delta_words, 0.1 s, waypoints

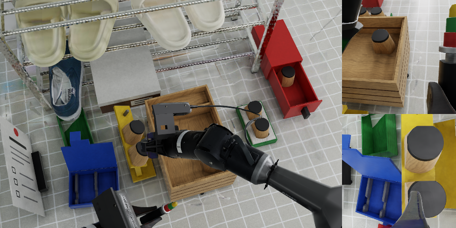R -32 807 323, -52 79 34, 85 44 28, 56. L -37 767 149, 75 51 42, 41 14 -90, 16. Camera 997, 0 90 44, 100 0 0

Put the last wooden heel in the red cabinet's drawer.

R right 64 down 1 tipaway 3 cw 1 tipright 13 close 1 L right 1 tipaway 0 close 16
